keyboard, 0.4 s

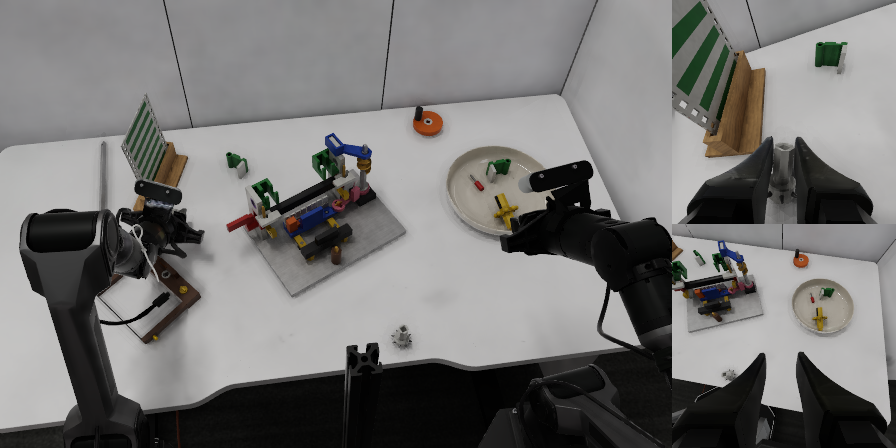R 263 741 516, -22 71 66, 95 2 30, 26. L -292 1003 717, 10 59 80, 96 14 -23, 16. Camera 1039, 0 82 57, 100 0 0

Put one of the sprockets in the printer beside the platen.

R> x1 L> d15 r64 w8 k2 e3 j2 x16
